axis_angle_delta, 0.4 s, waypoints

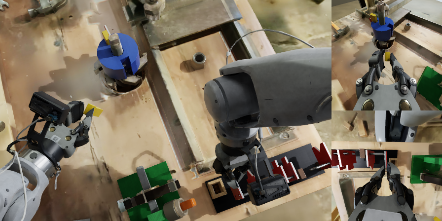R 250 -125 96, -50 2 -87, -4 100 5, 5. L 487 147 132, 66 -65 -38, -70 -71 0, 12. Camera 223 42 798, 30 -9 -95, -29 -96 0

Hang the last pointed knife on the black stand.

right position: -0.1 -0.2 0.0; rotation: -0.09 0.99 -0.08 0.2; gripper: 0.0
left position: 0.0 0.0 0.1; rotation: 0.20 -0.81 -0.56 0.1; gripper: 0.0
